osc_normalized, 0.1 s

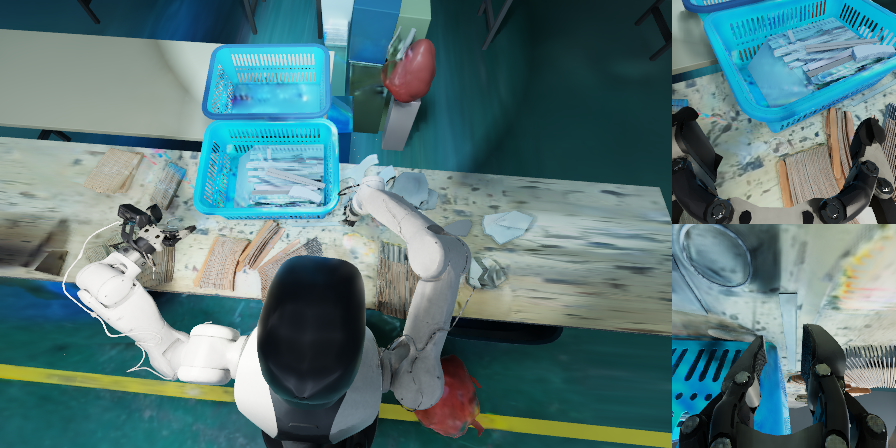R 489 -52 44, 2 31 -95, -99 -10 -5, 31. L 358 449 283, 89 -37 -27, -38 -93 4, 120. Camera 77 -45 1072, 35 2 -94, 8 -100 1

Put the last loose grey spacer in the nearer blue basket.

[-0.004, 0.011, -0.043, 0.002, 0.022, 0.011, 0.47, 0.000, 0.000, 0.000, 0.000, 0.000, 0.000, -1.00]
